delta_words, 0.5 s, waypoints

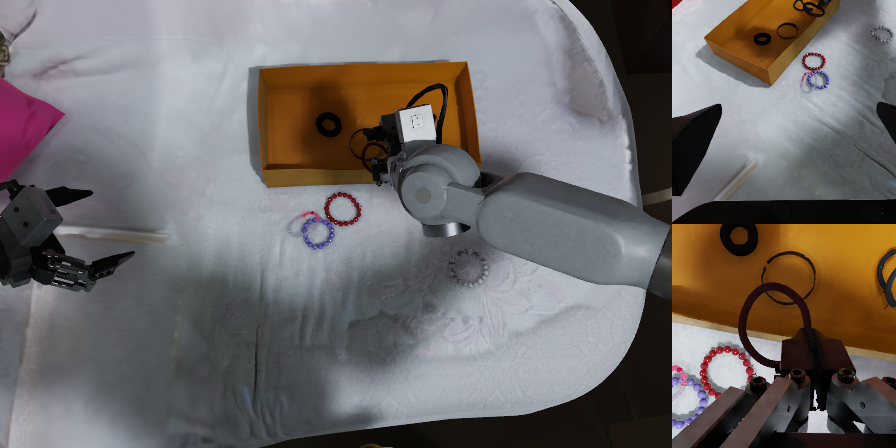R 84 994 466, -12 85 50, 98 1 22, 4. L -273 787 284, 62 61 48, 61 1 -79, 98. Camera 1104, 0 94 34, 100 0 0

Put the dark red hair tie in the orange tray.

R right 47 down 16 away 63 tipaway 2 ccw 7 close 4 L right 0 open 1
